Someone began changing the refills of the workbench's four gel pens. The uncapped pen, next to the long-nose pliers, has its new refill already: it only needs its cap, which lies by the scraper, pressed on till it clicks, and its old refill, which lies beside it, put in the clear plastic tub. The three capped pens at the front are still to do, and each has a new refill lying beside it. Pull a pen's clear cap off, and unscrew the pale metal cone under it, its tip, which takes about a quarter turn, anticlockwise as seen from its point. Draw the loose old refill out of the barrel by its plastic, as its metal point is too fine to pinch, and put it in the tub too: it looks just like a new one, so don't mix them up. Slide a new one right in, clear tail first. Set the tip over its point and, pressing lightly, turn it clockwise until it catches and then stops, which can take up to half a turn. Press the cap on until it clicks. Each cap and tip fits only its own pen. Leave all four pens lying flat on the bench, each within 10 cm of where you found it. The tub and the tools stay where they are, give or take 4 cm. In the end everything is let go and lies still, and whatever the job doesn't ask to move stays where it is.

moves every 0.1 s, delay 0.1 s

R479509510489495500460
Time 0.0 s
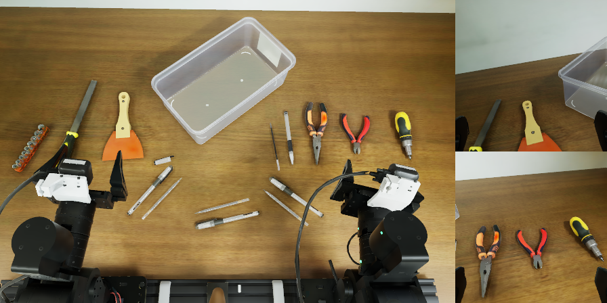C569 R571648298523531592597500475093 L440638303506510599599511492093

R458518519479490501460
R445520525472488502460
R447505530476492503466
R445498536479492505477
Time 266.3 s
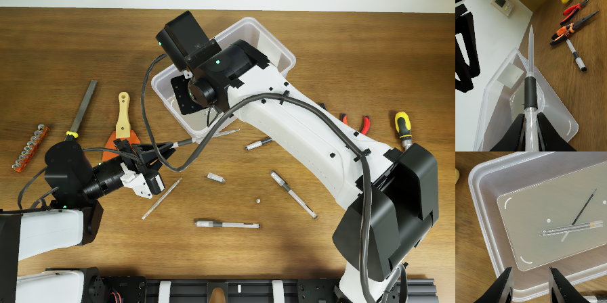C569 R485642335479588543591502541027 L474652310584515552525574437009

R490493463495446501500
R487491465496446503500
R484488468497446505500
R480488472498447507500
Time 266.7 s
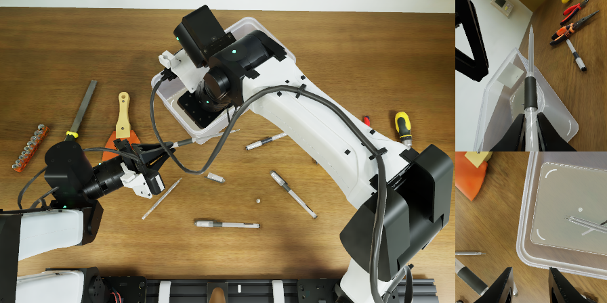C569 R485642325466592520562506578027 L474652310584515552525574437009

R479498474497447507500
R480507474495447505500
R482510476496448506500
R482509480497450508500
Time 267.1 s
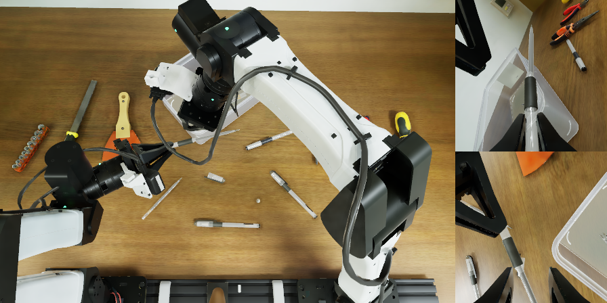C569 R482641317462592493519515597027 L474652310584515552525574437009

R486513483499463509500
R489519487501477509500
R494515489500487507500
R498510487498492504500
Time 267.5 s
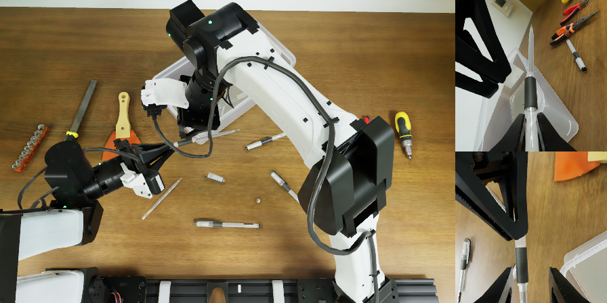C569 R479646315463590480487517598027 L474652310584515552525574437009

R497500490499494504500
R497499491499495504500
R497499491499496503500
R497499491499496503500
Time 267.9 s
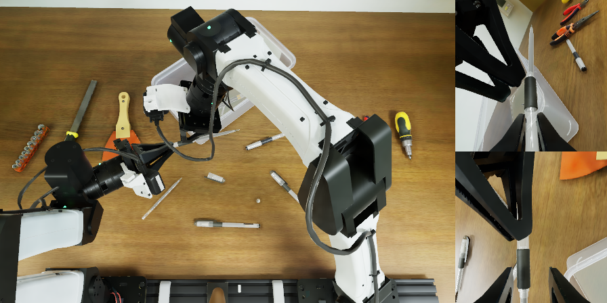C569 R479648314463590478484517597027 L474652310584515552525574437009

R497497492499497503500
R498496494500498503500
R498495496
R498495497
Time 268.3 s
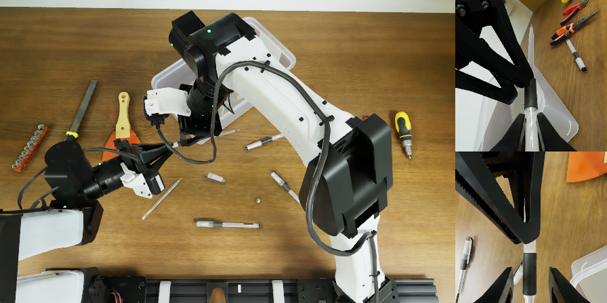C569 R479649312461589476482518597027 L474652310584515552525574437009

R498497498
hold
hold
hold
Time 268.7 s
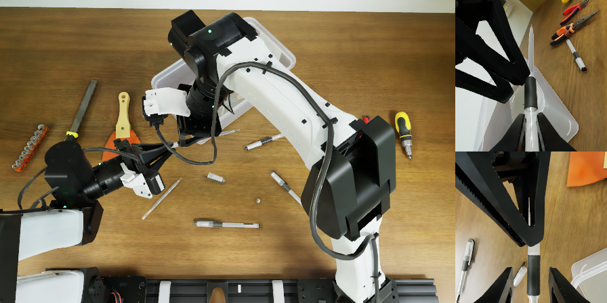C569 R478648312460589476481517597027 L474652310584515552525574437009

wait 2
R502504500
R503508500
R504511500
R505512500
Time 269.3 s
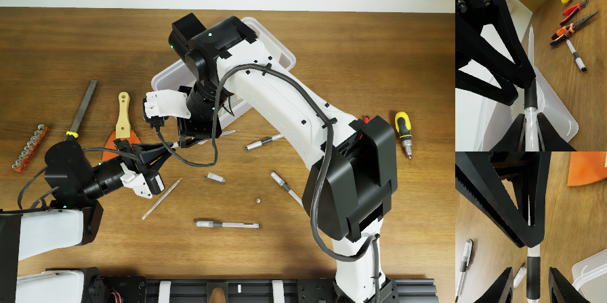C569 R478649311460589476481517597027 L474652310584515551525574437009

R505510500
R505507501
R504503502500500500472
R503500503500500500472
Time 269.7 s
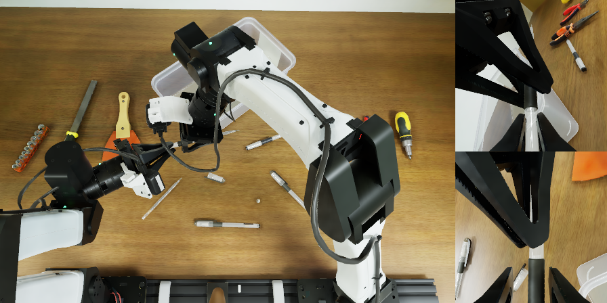C569 R479653311461589476481517597018 L474652310585515551525574437009

R503499502500500500491
R503499502500500500491
R503499502500500500491
R502499502
R502499501
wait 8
L500500501500500500514
L500500501500500500511
L500500500500500500508
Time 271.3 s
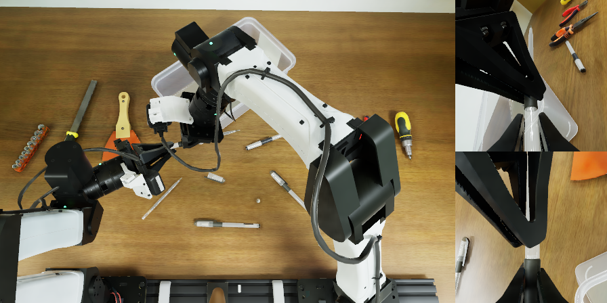C569 R479653311461589476480517596009 L474651310585515551525574437016

hold
hold
hold
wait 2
R499498500501506496491
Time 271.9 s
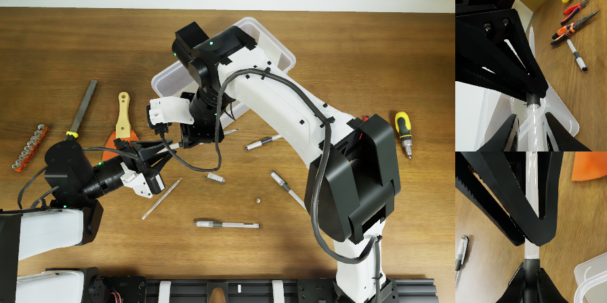C569 R479653311461589476479516596009 L474651310584515552525574438020

R500497498502510493491
R501496498504513490491
R500497495505515487491
R499501493506516485491
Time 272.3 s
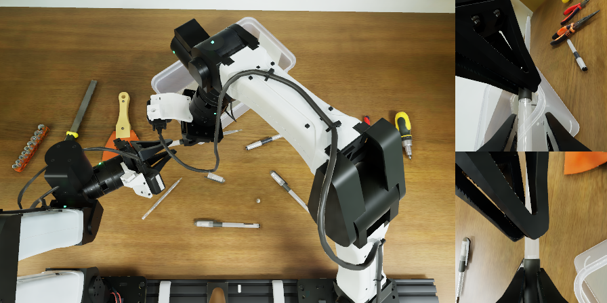C569 R480651311464592482491515598009 L474651310584515552525574438020

R500502493506517485491
R501503495506517484491
R503504496506518483491
R501502497507518484491
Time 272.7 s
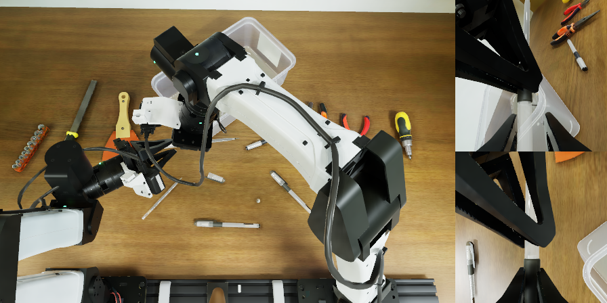C569 R479650309474596490506512599009 L474651310584515552525574438020

R498499500508518485491
R498499501509518485491
R498502502509518484491
R498508503506513487491
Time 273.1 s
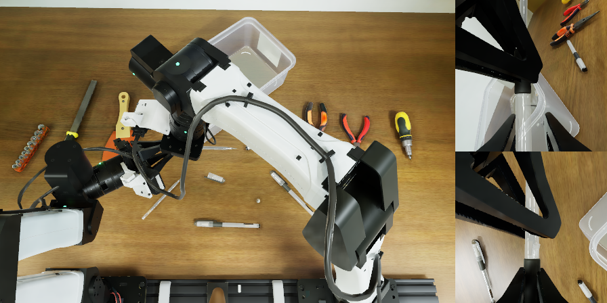C569 R480647306486599498524505597009 L474651310585515551525574438020

R497512506505508491491
R497514508503504494491
R497514507503502495491
R497514507503501495491
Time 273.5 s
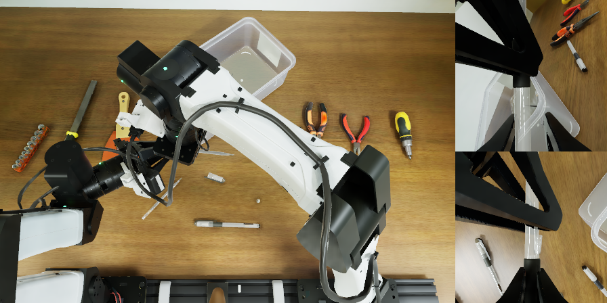C569 R480646305491600501532502595009 L474651310585515551525574438020

R497514507503501495491
R497512506502500496491
R497507502
R497502500
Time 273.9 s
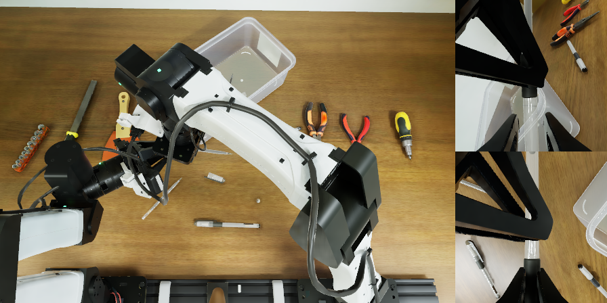C569 R480649307496600503533499594009 L474651310585515551525574438020

R498500499
R498500499
hold
hold
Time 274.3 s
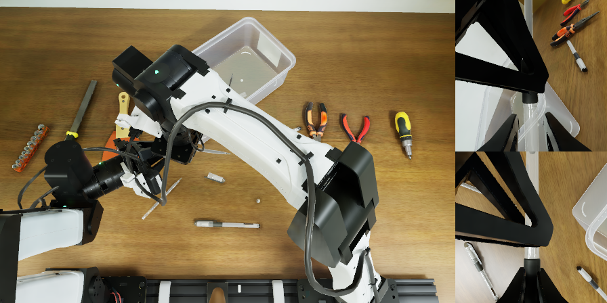C569 R479649307496600504533498594009 L474651310585515551525574438020

hold
L500501500500500500481
L500500500500500500481
L500501500499500500492
L500501500500500500492
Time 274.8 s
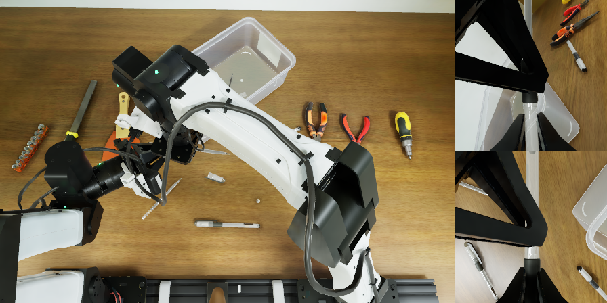C569 R479649307496600503533498594009 L474651310585515551525574438009

L500500500500500500492
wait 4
R500500500500500500514
R500500500500500500513
R500500500500500500510
hold
hold
